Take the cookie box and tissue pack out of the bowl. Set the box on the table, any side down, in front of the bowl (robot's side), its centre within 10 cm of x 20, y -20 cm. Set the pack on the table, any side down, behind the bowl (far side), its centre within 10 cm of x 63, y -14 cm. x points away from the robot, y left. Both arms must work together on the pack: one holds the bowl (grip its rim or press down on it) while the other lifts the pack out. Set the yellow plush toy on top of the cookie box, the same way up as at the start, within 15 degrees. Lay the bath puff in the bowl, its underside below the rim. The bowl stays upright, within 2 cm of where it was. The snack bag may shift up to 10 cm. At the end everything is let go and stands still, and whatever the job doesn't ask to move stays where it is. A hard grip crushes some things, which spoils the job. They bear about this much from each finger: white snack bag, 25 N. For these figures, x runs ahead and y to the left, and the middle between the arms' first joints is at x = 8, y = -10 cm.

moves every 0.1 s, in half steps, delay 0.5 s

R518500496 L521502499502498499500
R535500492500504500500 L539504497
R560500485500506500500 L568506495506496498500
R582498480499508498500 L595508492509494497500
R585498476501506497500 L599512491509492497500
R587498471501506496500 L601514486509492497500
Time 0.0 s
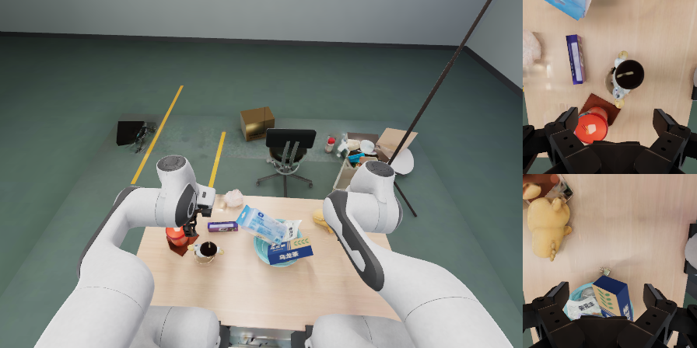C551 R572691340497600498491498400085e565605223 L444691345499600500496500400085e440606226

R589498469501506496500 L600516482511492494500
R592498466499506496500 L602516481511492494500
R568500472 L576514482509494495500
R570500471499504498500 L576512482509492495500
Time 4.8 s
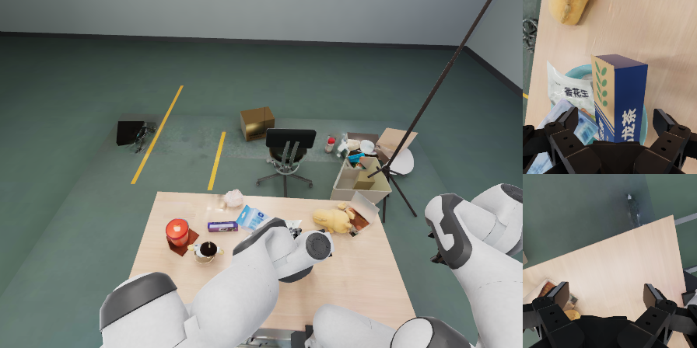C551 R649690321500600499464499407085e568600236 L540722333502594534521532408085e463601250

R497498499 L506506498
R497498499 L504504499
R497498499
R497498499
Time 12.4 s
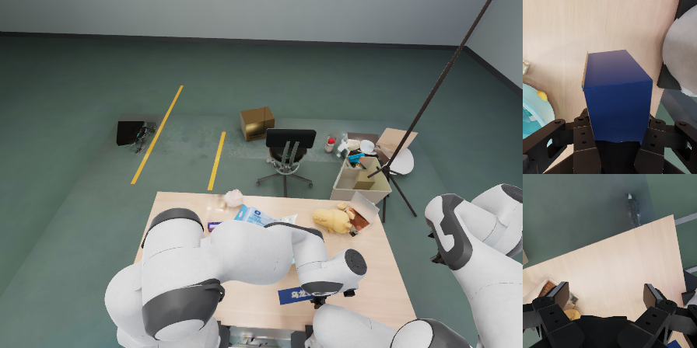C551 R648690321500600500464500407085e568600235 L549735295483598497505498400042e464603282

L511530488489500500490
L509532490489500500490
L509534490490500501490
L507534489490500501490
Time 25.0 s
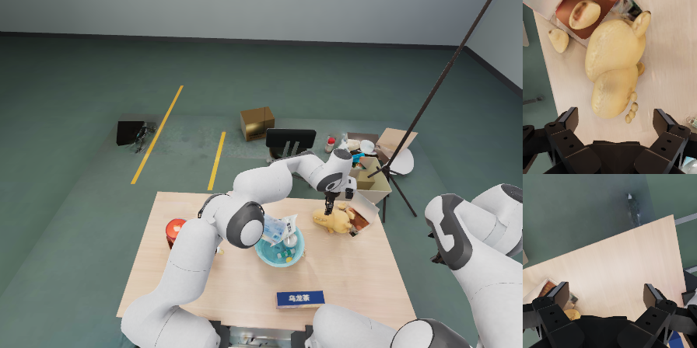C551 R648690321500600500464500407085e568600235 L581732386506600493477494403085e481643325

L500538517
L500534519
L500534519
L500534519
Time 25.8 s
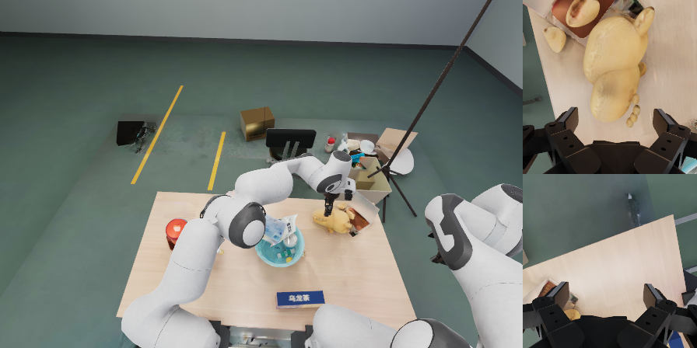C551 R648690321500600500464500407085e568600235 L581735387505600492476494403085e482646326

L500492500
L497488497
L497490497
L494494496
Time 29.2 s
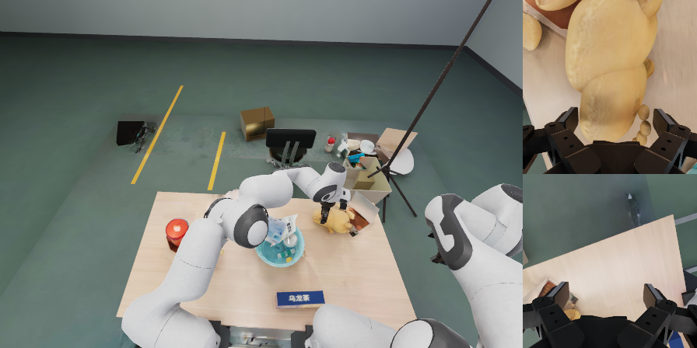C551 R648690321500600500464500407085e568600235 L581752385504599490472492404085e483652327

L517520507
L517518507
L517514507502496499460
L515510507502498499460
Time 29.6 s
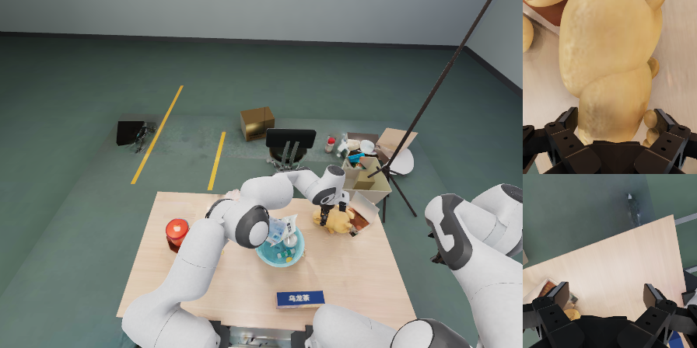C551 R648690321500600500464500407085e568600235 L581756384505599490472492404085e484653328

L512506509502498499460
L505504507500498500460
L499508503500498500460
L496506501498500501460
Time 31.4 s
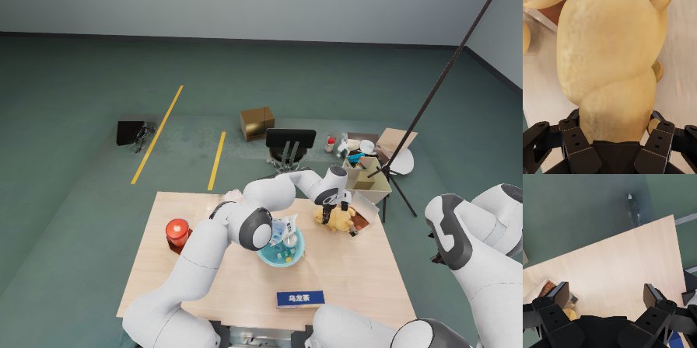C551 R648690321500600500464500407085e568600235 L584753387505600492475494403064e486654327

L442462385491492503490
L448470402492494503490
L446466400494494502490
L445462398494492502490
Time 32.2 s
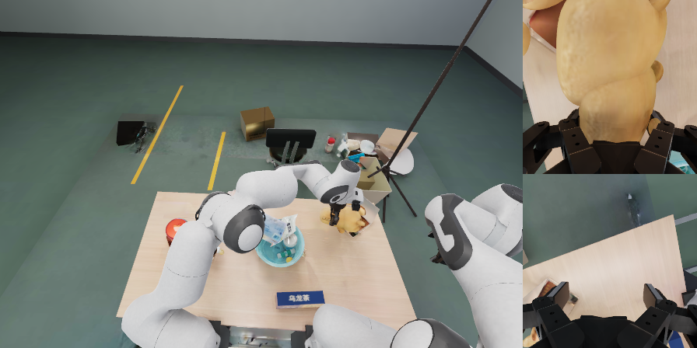C551 R648690321500600500464500407085e568600235 L584732371504600493479494402064e480635320

L427470394496490501490
L431476412499492503490
L422480411499492503490
L415482409499490503490
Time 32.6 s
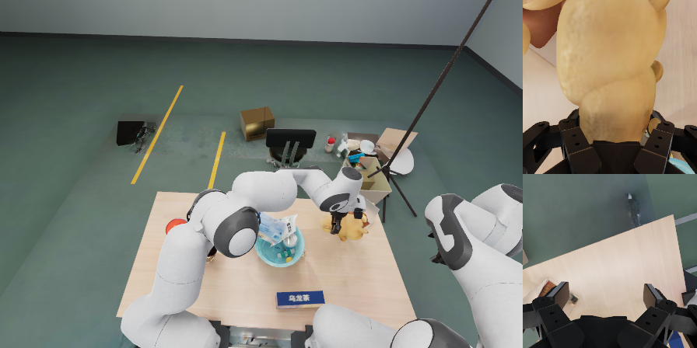C551 R648690321500600500464500407085e568600235 L582729360505600492482493402064e476627315

L407486403499490503490
L413488422499490504490
L405492423501490504490
L403494422501488504490
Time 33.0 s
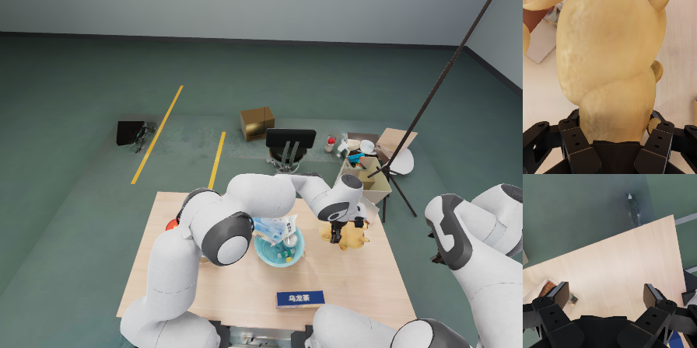C551 R648690321500600500464500407085e568600235 L577726347505599491485492401064e472619308

L394496416501488504490
L401498431502490506490
L398500432504492505490
L395500431504492505490
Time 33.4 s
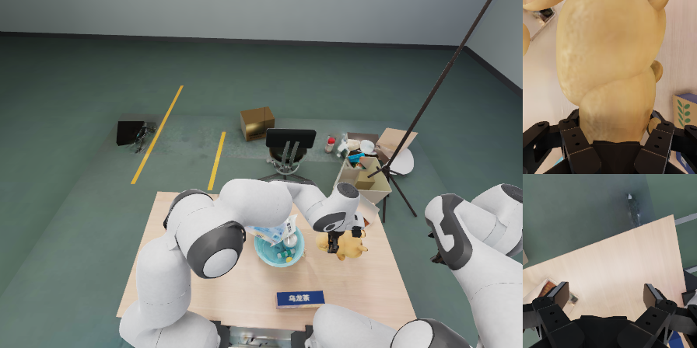C551 R648690321500600500464500407085e568600235 L572724338506599490488490401064e468613302

L389504425504492505490
L399504442504494505490
L393506444506494504490
L393506442506494504490
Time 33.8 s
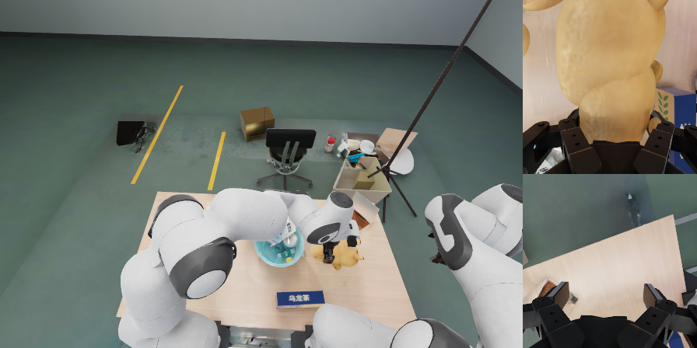C551 R648690321500600500464500407085e568600235 L564724327506599489494489401064e464606291

L386508436506492504490
L397510449508494506490
L396508445510494505490
L397508441510492503490
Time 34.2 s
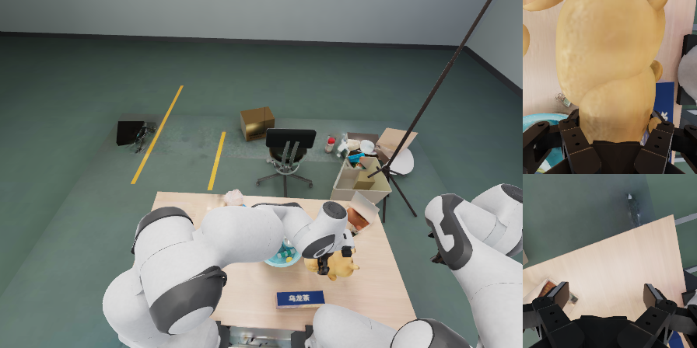C551 R648690321500600500464500407085e568600235 L557723317505599487497487401064e461601278

L392508434508492504490
L386512434508490504490
L385514439508490504490
L398512457508492504490
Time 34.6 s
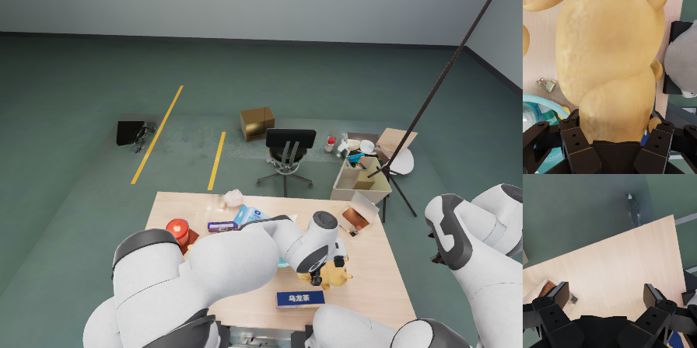C551 R648690321500600500464500407085e568600235 L549723309505599486500486401063e459599266

L413526476507494502490
L428538489504496501490
L441546495
L449548501
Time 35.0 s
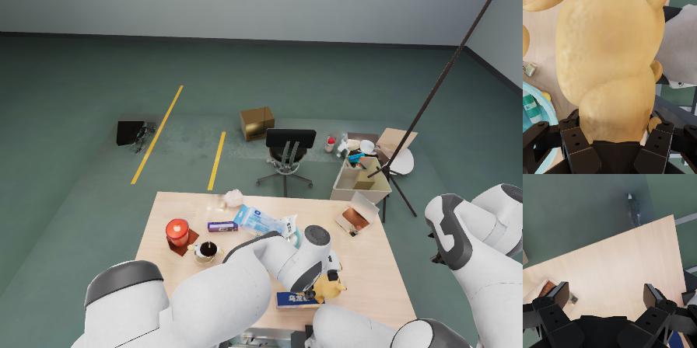C551 R648690321500600500464500407085e568600235 L540724297505599487504487401063e454599251

L458548502
L464544500
L466544499
L466544501
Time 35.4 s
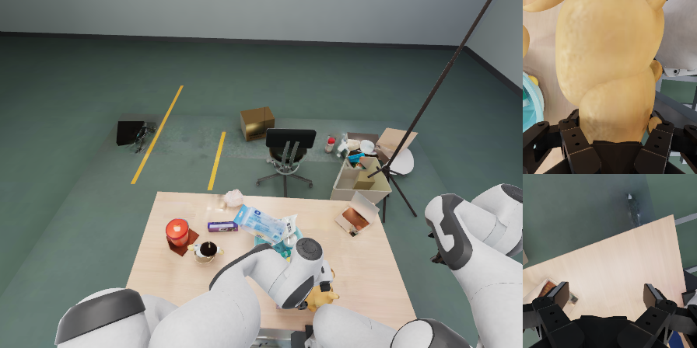C551 R648690321500600500464500407085e568600235 L535726293504599489506489401063e450600243

L466546501
L467546503
L465540504
L464534506
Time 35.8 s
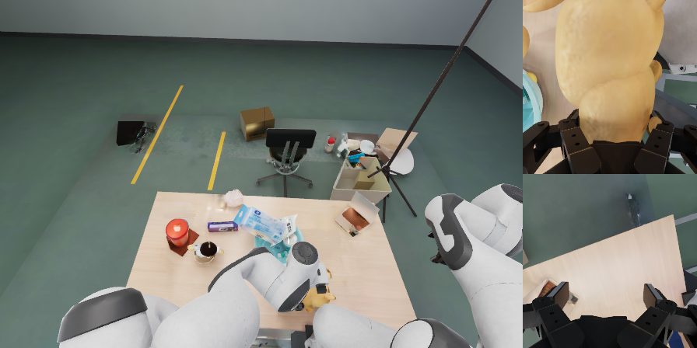C551 R648690321500600500464500407085e568600235 L533730293504599491505490401063e451600244

L463528509
L463524509
L463524509
L463524509
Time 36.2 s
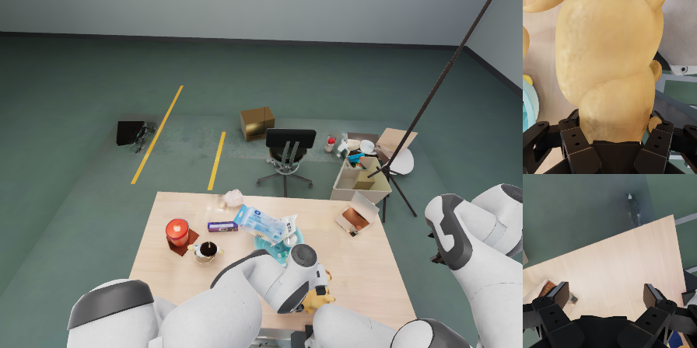C551 R648690321500600500464500407085e568600235 L533733292505599490505490401063e452600247

L467520508
L477512506
L489504504
hold
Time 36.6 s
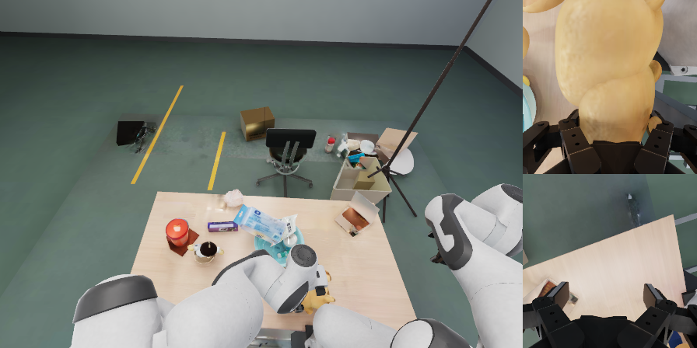C551 R648690321500600500464500407085e568600235 L533734292505599489505489401063e452599248

L500494500
L500494500
L500494500
L500494500
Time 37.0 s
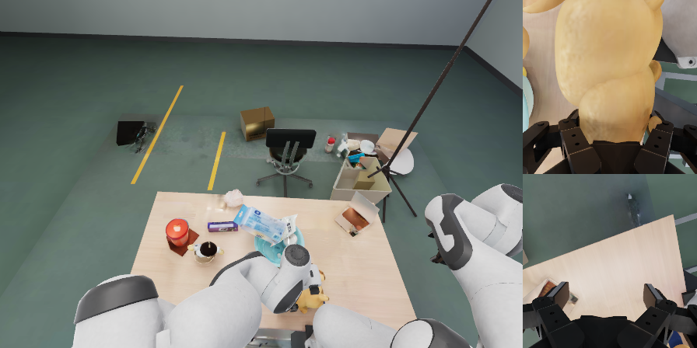C551 R648690321500600500464500407085e568600235 L529737293504599489507489401063e453600248

L500494500
L500494500
L500496500
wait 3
L497500497
L497500497
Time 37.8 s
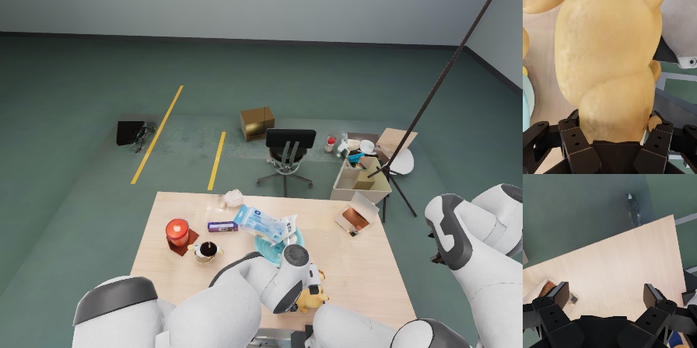C551 R648690321500600500464500407085e568600235 L529736293504599490507489401063e453600247

hold
hold
hold
hold
R491504503503496501460 L500500500500500500522
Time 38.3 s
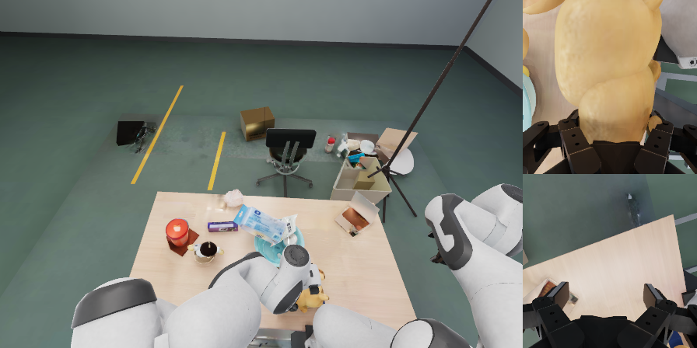C551 R648690321500600500464500407085e568600235 L529736293504599490507489401062e453600247

R482506504503492501460 L500500500500500500522
R463512511506480504460 L499480503500500500522
R448520514508470506460 L498460505500500500515
R428526519511458507472 L498440507
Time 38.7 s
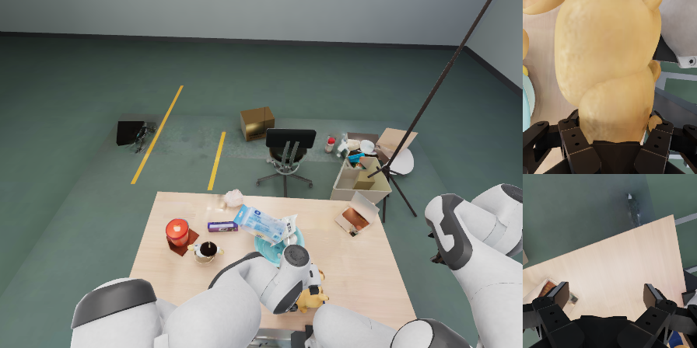C551 R648690321500600500464500407085e568600235 L529736293504599489507489401062e453600247

R414528520514452510483 L503426508
R404530521517448511500 L505414507
R399528521519448512500 L505410507
R403526519519450512500 L497408516499500498500
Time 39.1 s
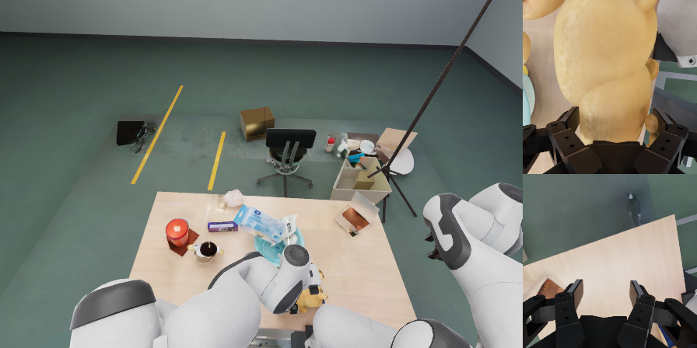C551 R646691322500600500469500405043e568600234 L528735293504599489507489401084e451600244

R409524519519454512500 L488408527497498497500
R422520515517460513500 L484420533
R429518514517464511500 L470440553492490494500
R433516513515464512500 L459460570487486494500
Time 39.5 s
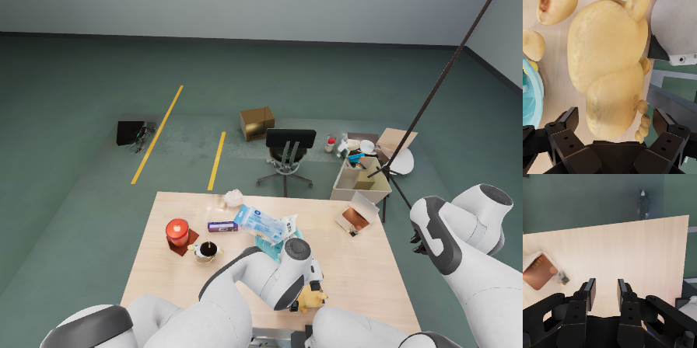C551 R635695326497600502493502400026e569602231 L528724294504599489507489401084e446602236

R431516516515464512500 L449474584484480491500
R445512511512474511500 L459488570487486494500
R445512511512474509500 L458494572485484495500
R443512512514472510500 L456496573483484495500
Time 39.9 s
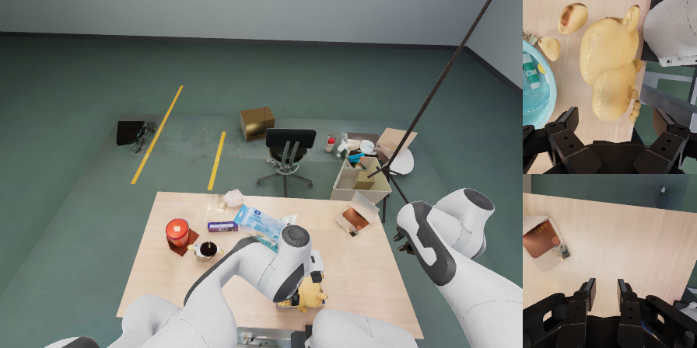C551 R625699329492599506513507401026e570603226 L527711297508599487509486401084e441604229

R437514514514468510500 L451496583480482492500
R446512510512474511500 L460500573483484493500
R444512509512474511500 L462500579481484494500
R443514512512472511500 L463502583478484493500
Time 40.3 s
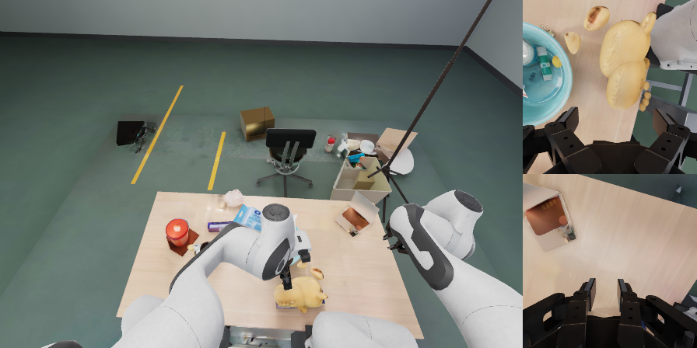C551 R618701331488599508527511404026e572604224 L520706306515597482516479404084e440604230

R437514514514468510500 L461500594476482492500
R445512511512474511500 L468504583479486495500
R442512510512474511500 L464506589476484493500
R442512510512472511500 L460506590476484493500
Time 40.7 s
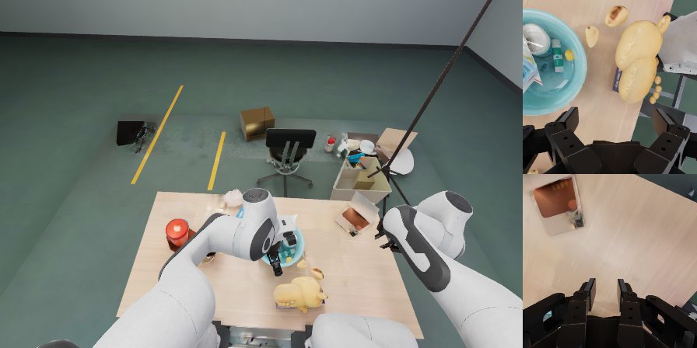C551 R613703333486599509538514409026e574605223 L514703313521595478522473406084e440604232

R436514512515468512500 L452504599476482492500
R446510508512474511500 L458508587479486495500
R444512509512474511500 L455508590479486495500
R442512510512472511500 L454508592477484495500
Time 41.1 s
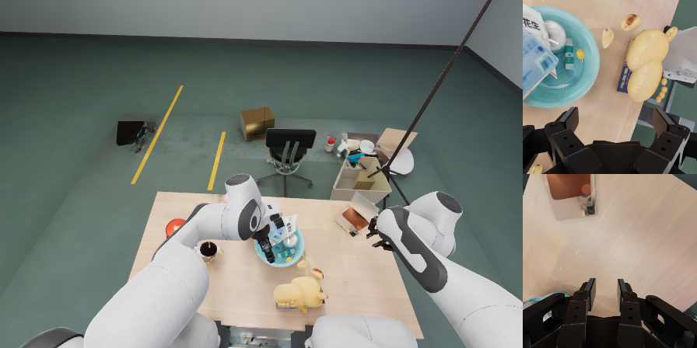C551 R607706335482598510549517415026e576605223 L509700322529592473528465411084e442601237

R438512511513468512500 L447506601475482494500
R448510508510474511500 L453512589479486495500
R446510510510474511500 L450514592477486495500
R445512511512472511500 L447514595476484493500
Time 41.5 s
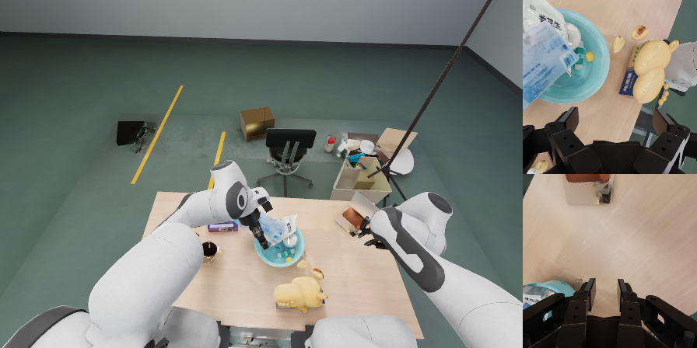C551 R600708337479597510560521423026e579606223 L503698332537587469533456416084e444599246

R439516513512468511500 L443512603474482492500
R450514509510474509500 L449516590478484493500
R448516510510474509500 L448520594476482492500
R447518512510472509500 L447524597476480492500
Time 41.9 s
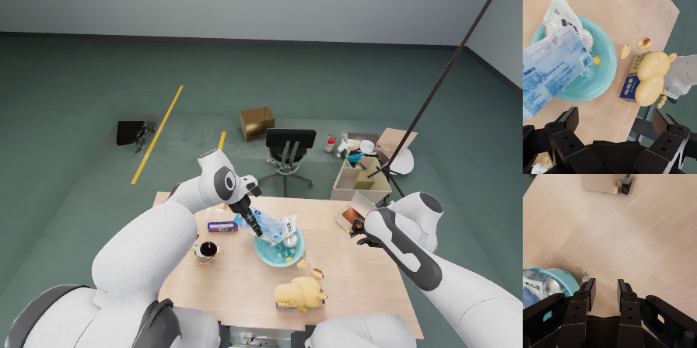C551 R593710338475596510570525433026e582606224 L497695343545582465537447423084e444598256

R443520514510468511500 L441524603473478490500
R455518510508476510500 L448528588476482493500
R453522512507474508500 L446546589474480492500
R452524513507470508500 L448564588471478491500
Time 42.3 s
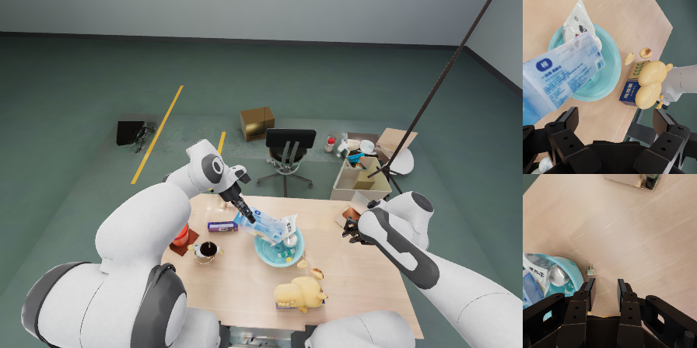C551 R586712340471595510578529444026e586606225 L491692353552577463540439431084e443598267

R446528515507468508500 L446576589469476490500
R446530515507466508500 L446596582469476490500
R448532516506466506500 L449610577469476490500
R450534515506466506500 L452620570469476490500
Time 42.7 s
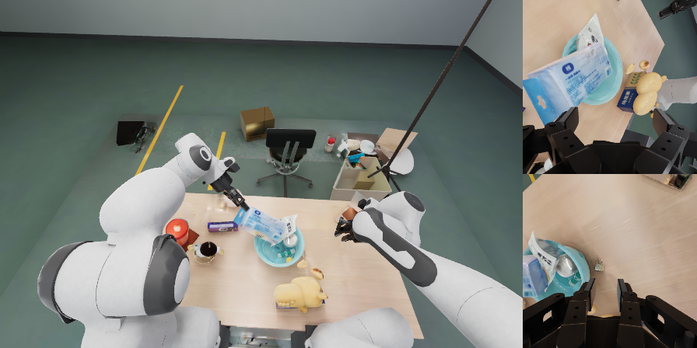C551 R579713342467594510583534456026e589606228 L485691363560570462541432439084e442599278

R464528513504474505500 L460602554474482492500
R462534513505474507500 L473606543476484492500
R457540515506470506500 L483610536476484492500
R461538516506472506500 L487602530481486494500
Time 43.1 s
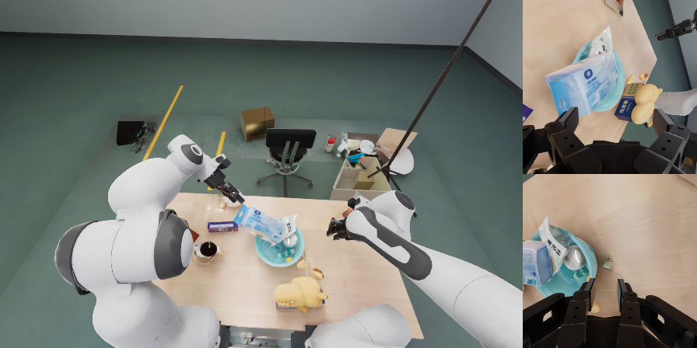C551 R571716344463593507588538472026e592606232 L481698372570561462541423451084e440602290

R460550514503482503500 L494600519484490497500
R462558513501490502500 L499592515490492501500
R466560512 L503584509492496503500
R477552506 L501572508495496504500
